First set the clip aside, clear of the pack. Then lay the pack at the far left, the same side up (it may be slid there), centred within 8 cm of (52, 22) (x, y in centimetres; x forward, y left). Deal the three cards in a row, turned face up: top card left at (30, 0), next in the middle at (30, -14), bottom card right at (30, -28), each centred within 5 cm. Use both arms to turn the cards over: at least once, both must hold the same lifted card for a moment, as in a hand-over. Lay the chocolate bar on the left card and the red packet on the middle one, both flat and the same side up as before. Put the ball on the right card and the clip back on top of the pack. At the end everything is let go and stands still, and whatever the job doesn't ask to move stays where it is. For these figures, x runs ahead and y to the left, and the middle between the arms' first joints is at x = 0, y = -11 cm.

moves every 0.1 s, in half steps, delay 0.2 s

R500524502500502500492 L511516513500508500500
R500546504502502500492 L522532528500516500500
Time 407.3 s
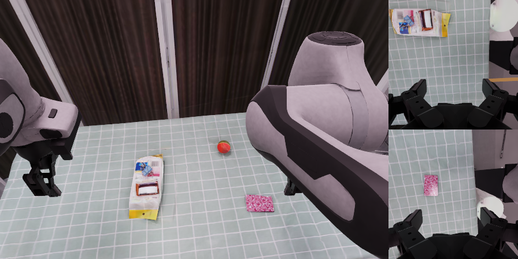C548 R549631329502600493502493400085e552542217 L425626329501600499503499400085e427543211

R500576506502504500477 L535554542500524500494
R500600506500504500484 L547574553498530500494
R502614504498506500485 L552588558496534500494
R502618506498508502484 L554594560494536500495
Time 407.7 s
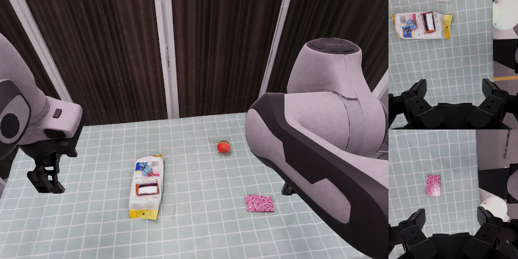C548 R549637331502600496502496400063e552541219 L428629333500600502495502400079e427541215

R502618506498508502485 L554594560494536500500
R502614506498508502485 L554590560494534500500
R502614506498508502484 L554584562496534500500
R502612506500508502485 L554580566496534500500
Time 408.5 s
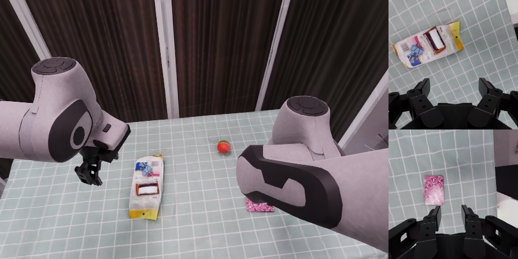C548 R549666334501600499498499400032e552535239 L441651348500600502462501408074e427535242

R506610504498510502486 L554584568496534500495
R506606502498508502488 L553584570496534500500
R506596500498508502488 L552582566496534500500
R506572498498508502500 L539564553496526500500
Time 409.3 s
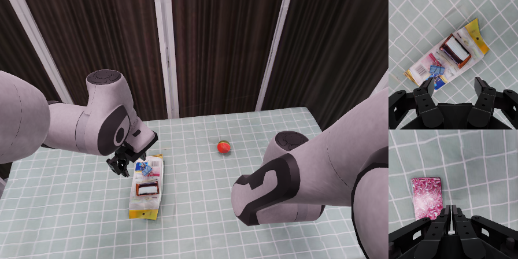C548 R548689335500600500494500400004e551536267 L453668363500600500438500422062e432538269

R506522504 L522538530498516502500
R506522504 L518534525498514502500
R506520504 L513528521500510502500
R506518502 L511526519500510502500
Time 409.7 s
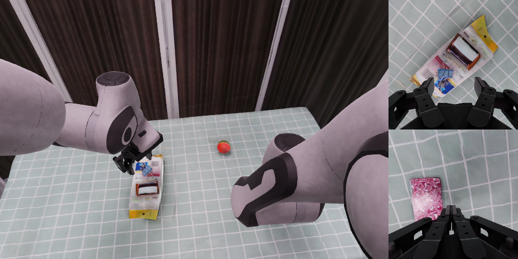C548 R548690335500600500493500400001e551536269 L456672366501600500433500426062e433539274

R506516502 L511526519500510502500
R506514502 L513528519500512502500
R506514502 L513528521500512502500
R506514502 L511526517500510502500
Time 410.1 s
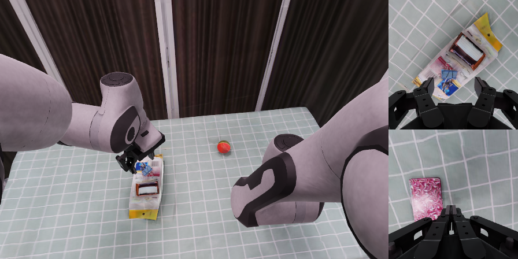C548 R548691335500600500493500400001e551537270 L457674368501600500431500428062e434540277

R506514502 L509524515500508502500
R504512502 L505520512500506502500
R504510502 L505516510
R504508502 L503516508
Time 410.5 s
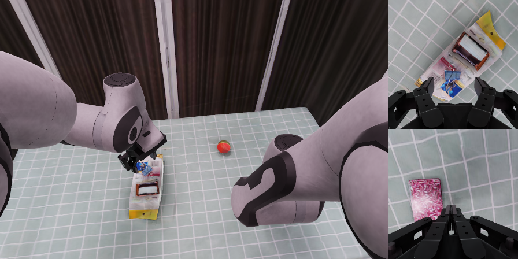C548 R549691335500600500493500400001e551537271 L458675369501600500430500429062e434541279

R504508502 L503514508
R504508502 L503516508
R504508502 L503516508
R504508500 L503516508
R502508500 L503516508
R502508500 L503516508
R502508500 L504514506
R500506502 L504510506
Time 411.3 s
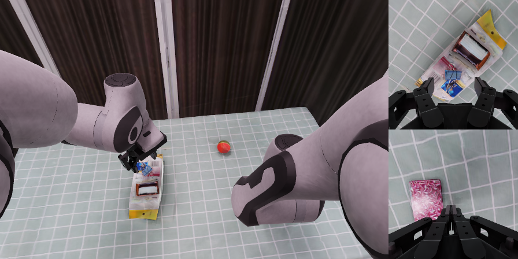C548 R549692335500600500492500400001e551537271 L458676369500600500429500430062e434542279

R500506502 L502506504
R500506502
R500506500
R500506500
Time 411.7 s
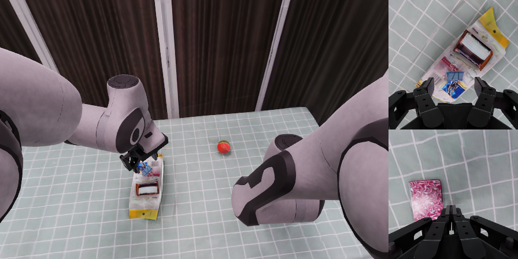C548 R549692336500600500492500400001e551537271 L459677370500600500428500430062e434542281

R500506500
R500504500
R500504500
hold
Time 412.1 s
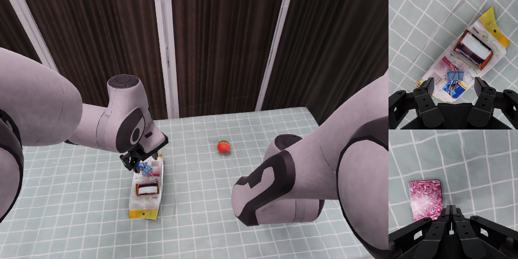C548 R549692335500600499492499400001e551537272 L459677370500600500428500431062e435542281

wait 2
R502514502 L500512498500504500500
R504526500 L500526496500510500500
R504530500 L500538496500514500500
R502530500 L500546494500514500500
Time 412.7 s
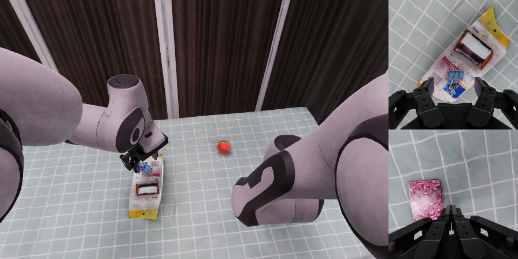C548 R549693336500600500492500400001e551538274 L459678370500600500427500432062e435543282

R502524500 L501546492500512500500
R502516502 L499536492500510500500
R502510502 L499530492500506500500
R502508502 L499524492
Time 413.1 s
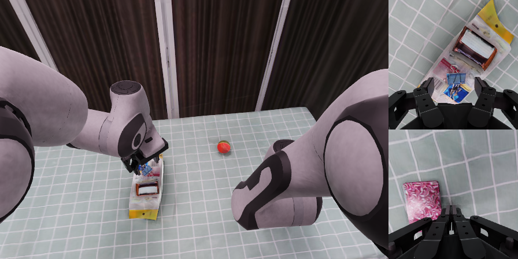C548 R549697335500600499492499400001e551539278 L459683371500600500422500437062e435544285

R504506502 L499516492
R504506500 L499516492
R504508500 L499518492
R504508500 L499516492
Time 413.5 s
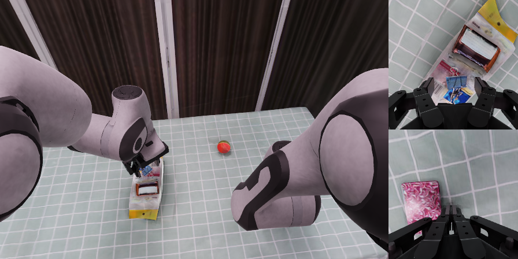C548 R549698336500600499492499400001e551540280 L459686371500600500421500438062e436545287

R504508500 L499512492
R504506500 L497510492
R504504502 L497506492
R504504502 L497506492
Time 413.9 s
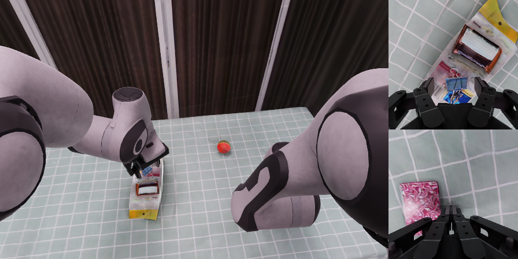C548 R549699335500600499492499400001e551540281 L459687371500600500421500438062e436546288

R504504502 L497506492
R504504502 L497506492
R504504502 L497506492
R504504502 L497506492
R504504502 L497504492
R504504502 L498504494
R504504502 L498502496
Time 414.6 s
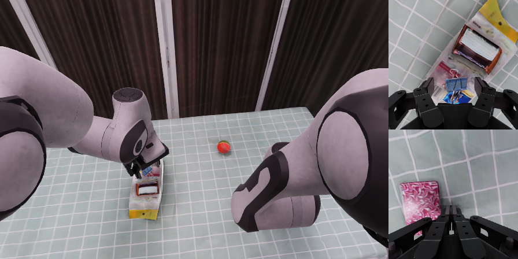C548 R549699335500600499492499400001e551540281 L459687370500600500421500438062e436546288

R504504502
R504504502
R504504502
R504504502 L498500498500500500460
R504504502 L498500498500500500460
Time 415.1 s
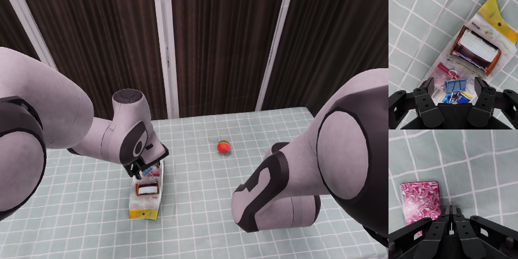C548 R549699335500600499492499400001e551540281 L459688370500600500421500438062e436546288

R504504502 L498498498500500500460
R504504502 L498498500500500500460
R504504502 L498498500500500500467
R504504502 L500498500500500500472
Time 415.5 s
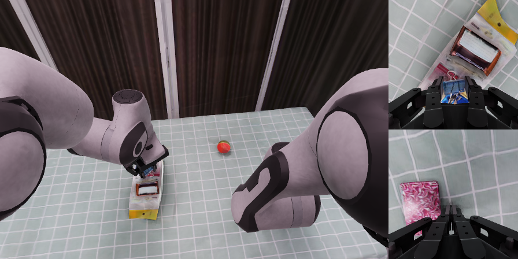C548 R549699335500600499492499400001e551540281 L459688370500600500421500438028e436546288

R504504502 L500498500500500500472
R504504502 L498498500500500500472
R504504502
R504504502
R504504502
R504504502
R504504502
R504504502
R504504502
R504504502
R504504502
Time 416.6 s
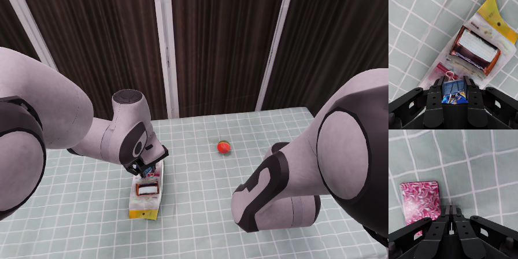C548 R549699335500600499492499400001e551540281 L458688370499600500421500438028e436546288

R504504502
R504504502
R504504502
R504504502
R504504502
R504504502
R504504502
R504504502
R504490502 L500474498
R504476502 L500448498
R504468502 L485428483498492500490
R504458500 L470412468498484500490
R504458498 L469420462498482500490
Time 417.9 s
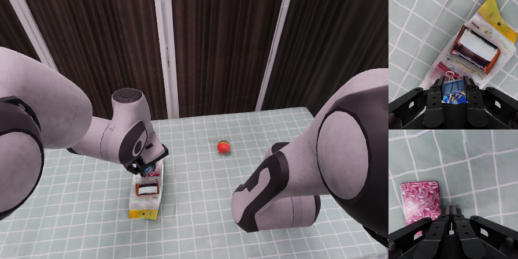C548 R549699336500600500492500400001e551540281 L458685370499600501421500438028e435544285

R503460492 L456444443498474498490
R501464488 L447468426498466498490
R501470486 L445486420496462498490
R501472484 L440494416498460496490
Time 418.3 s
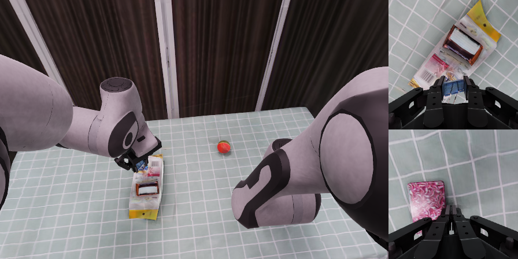C548 R549697338500600500492500400001e551540280 L452676366498600501427499432028e432540277

R501474484 L439494420500458496490
R501474484 L441492426502458496490
R501474484 L441490424502458496490
R501474484 L439488424502456494490
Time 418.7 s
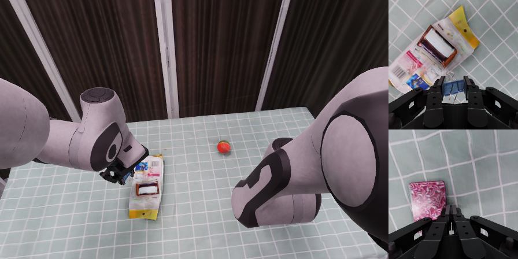C548 R549697338500600500492500400001e551539279 L442677355497600499439498421028e430537269

R501474484 L443488428502458494490
R501474486 L441488428504458494490
R501476492 L441488426504456494490
R498480494 L443490430504458496490
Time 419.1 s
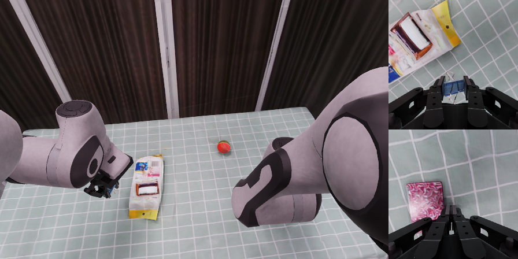C548 R550696336501600498492498400001e551539278 L432677345498600498454497411028e428536261

R498492496 L443490428504458496490
R498502496 L441490428504456496490
R498510496 L442490432504458496490
R498514498 L439492430504458496490
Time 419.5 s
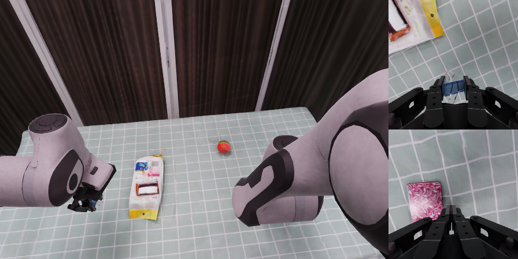C548 R550695336501600498492498400001e551538276 L423678335498600498472497404028e426535253

R498520502 L437494430506458498490
R498522504 L442496436506460498490
R498522506 L448508442506462500490
R497522508 L453520447504462500490
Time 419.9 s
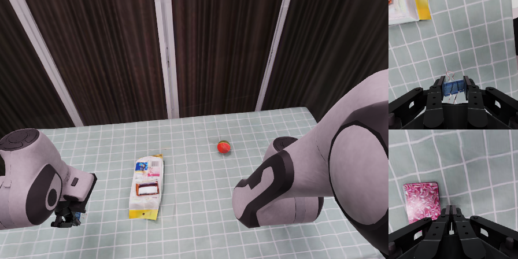C548 R550695335501600497492497400001e551538276 L413678325499600498491498400028e426534246

R499520508 L463542459504472500490
R499518510 L472556468504482498490
R499516510 L481550481502488498490
R499514510 L489558489498492498490
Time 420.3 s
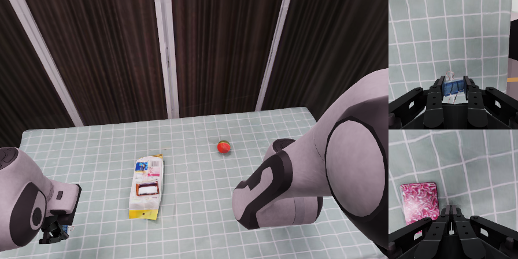C548 R550697334501600497492497400001e551539277 L407682318499600500504500400028e426534244

R499514510 L490558497
R499514512 L492558501
R499514512 L492556501
R499514512 L492542503
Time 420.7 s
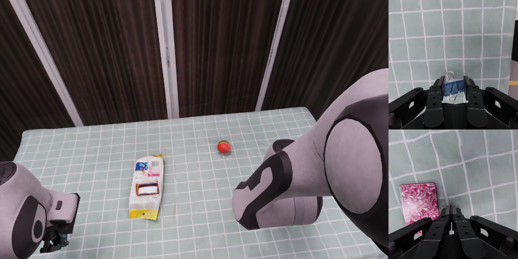C548 R550697334501600497492497400001e551539278 L407688316499600501506501400028e424535251

R499514512 L494536506
R499514512 L493530510
R499512508 L493528514
R500510506 L493530514
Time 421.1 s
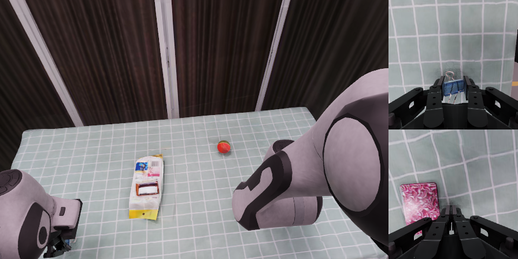C548 R550697335500600499492499400001e551539279 L407693315499600500506500400028e422535259

R498504504 L493528514
R498500506 L493528514
R498498506 L493528516
R498498506 L493522516
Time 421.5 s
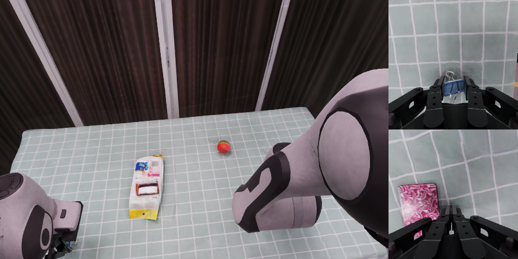C548 R550699335500600499492499400001e551540281 L407695315500600500506500400028e422536262

R498498506 L495518516
R498498506 L495516516
R498498506 L495512518
R498498506 L495512516
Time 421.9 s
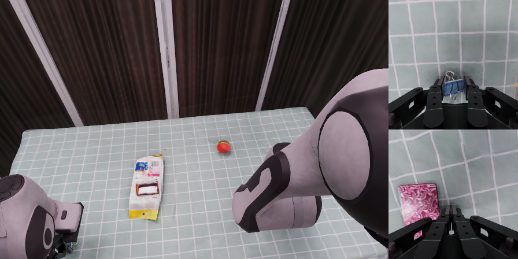C548 R550699335500600499492499400001e551540281 L407697315500600500506500400028e421536265

R498498506 L495512516
R498498506 L495512516
R498498504 L495512516
L495512516
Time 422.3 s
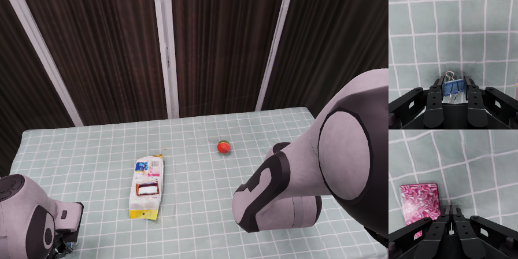C548 R550699335500600499492499400001e551540281 L407697315500600500506500400028e421537265

L495512516
L495512514
L495510508
L496508504
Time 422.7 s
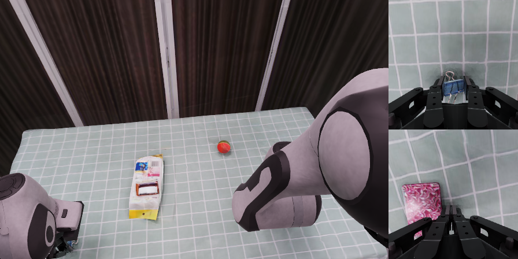C548 R550699336500600500492500400001e551540281 L406697316500600500507500400028e421537267

L496502500
hold
L500496498
L500494498
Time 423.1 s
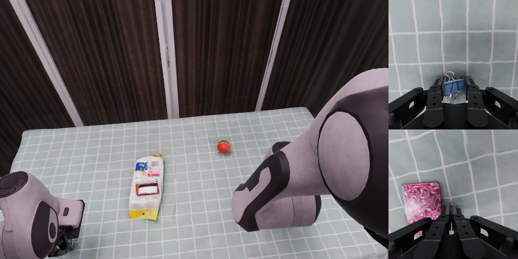C548 R549699336500600500492500400001e551540281 L406699317500600499507499400028e421538270

L500494498
L500494498
L500494496
L500494496
L500494496
L500494496
L502494496
L502494496
L502494498
L502494498502500500514
L502494498502502500512
L502494496502502500512
L502496496502500500507
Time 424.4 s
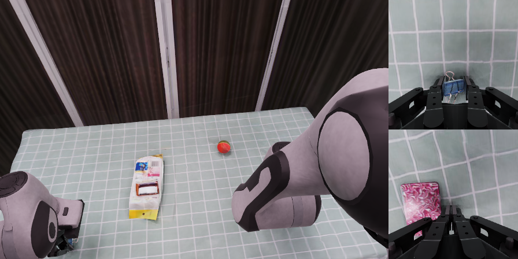C548 R549699336500600499492499400001e551540281 L406699317500600499507499400033e421538270

L502496496
L502496496
L502496494
L502496494
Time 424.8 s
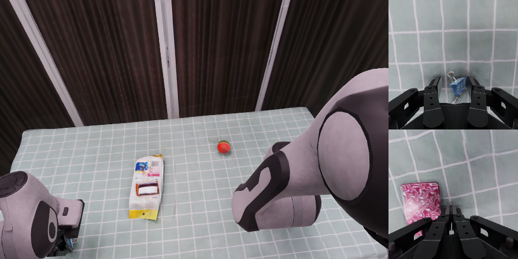C548 R549699336500600499492499400001e551540281 L406699317500600500507500400040e421538270

L502496494
L502496494
L502496494
L502496494500500500518
L502496494500500500518
L502496496500500500518
L502496496500500500506
L504496496
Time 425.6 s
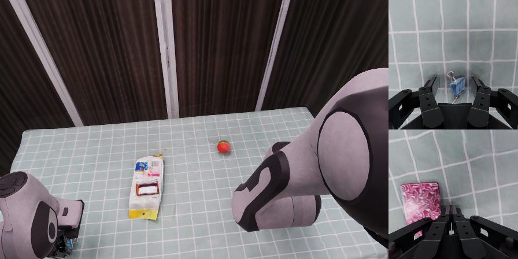C548 R549699336500600499492499400001e551540281 L405699317500600500507500400058e421538270

L504496496
L504496496
L504496496
L504496496
L504496498
L502494498
L502468500
L502442500
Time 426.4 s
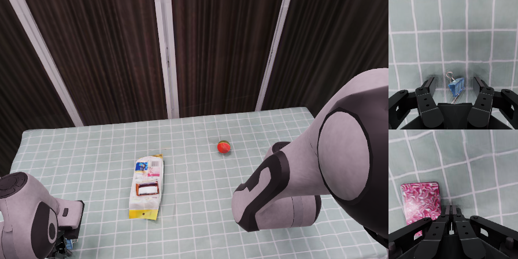C548 R549699336500600499492499400001e551540281 L406699317500600499507499400058e421538269

L516402507
L529368516
L552380530504500500505
L569404541506502500505
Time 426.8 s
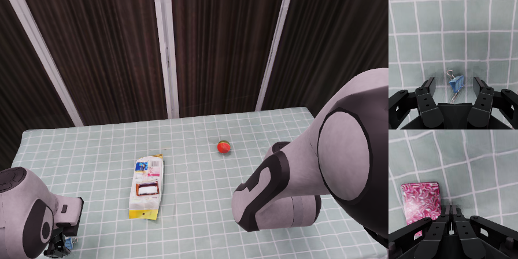C548 R549699336500600499492499400001e551540281 L407692318500600497507497400058e422536259

L583438546
L564472530
L566492533496500500500
L565498543
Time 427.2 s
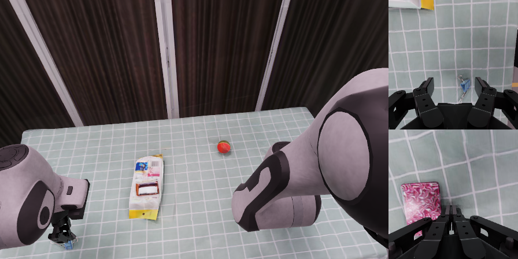C548 R549699336500600499492499400001e551540281 L417679324500600502505502400063e425534243

L576498555494500500500
L561502548492500499500
L567506553492500499508
L570510555492500499508
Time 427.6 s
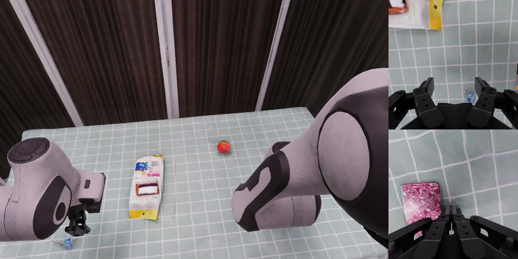C548 R549699336500600499492499400001e551540281 L426678328500600503503503400063e426534244

L580512560492500499507
L567512551492498499500
L573514553492498499500
L576512555492498499500
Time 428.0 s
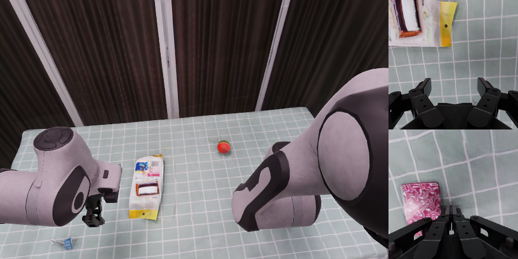C548 R549699336500600499492499400001e551540281 L435677334499600504502504400071e427534250

L586512560492500499500
L571510549492500499500
L575512551492500499508
L577512553492498499508
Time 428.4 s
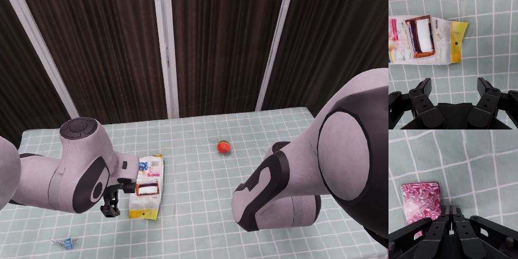C548 R549699336500600499492499400001e551540281 L445677341499600503501503400071e429535256

L586512560492500499507
L571512551492500499500
L575514553492500499500
L576514555492500499500
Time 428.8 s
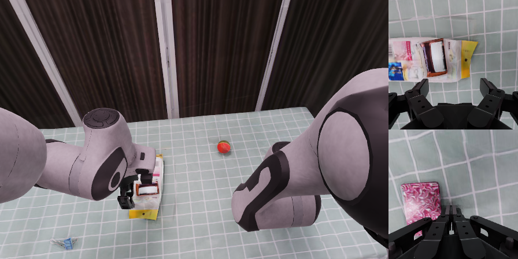C548 R549699336500600499492499400001e551540281 L455677347500600503500503400078e432536263

L582512558492500499500
L571512551494500502500
L565518547494500502507
L555524542494500502507
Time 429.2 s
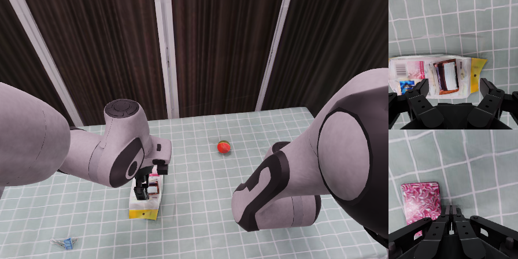C548 R549699336500600499492499400001e551540281 L465677353501600502499502400078e434538269

L549524539494500502507
L544524537494502504500
L540522533494502504500
L534518530494500504500
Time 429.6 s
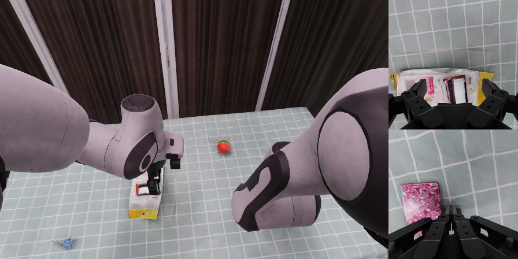C548 R549699336500600499492499400001e551540281 L471679357501600502499502400085e436540274

L526516524
L521518519
L515522515
L513526513
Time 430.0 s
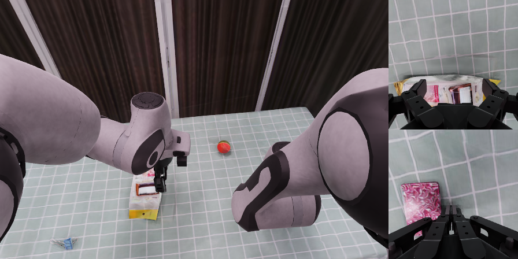C548 R549699336500600499492499400001e551540281 L474680359501600501498501400085e438541278

L513528515
L515524515
L515520517
L515516517
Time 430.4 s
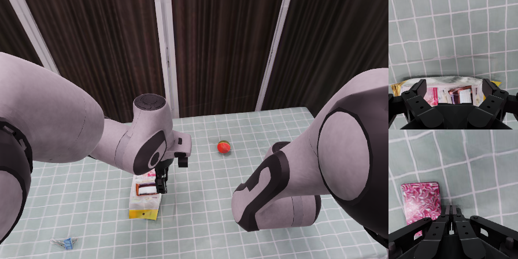C548 R549699336500600499492499400001e551540281 L474683358500600500498500400085e438542280

L513512519
L513510517
L513510517
L511510517
